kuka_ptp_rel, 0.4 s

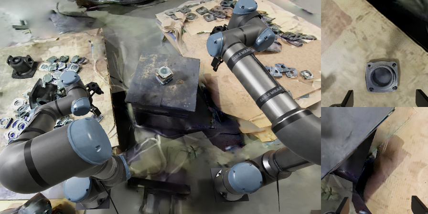R joints -72 -91 -92 -88 90 -18, 513 -319 307, 0 0 -100, 57 -82 0, 87. L joints -66 -87 -131 -52 90 63, 408 376 81, 0 0 -100, -63 -78 0, 87. Camera -102 12 1011, 49 -2 -87, -5 -100 0

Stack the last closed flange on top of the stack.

R: GRIP(87.6)
L: PTP_REL {A1 0.00, A2 -2.58, A3 -1.60, A4 4.20, A5 0.00, A6 -0.12}
L: GRIP(87.6)
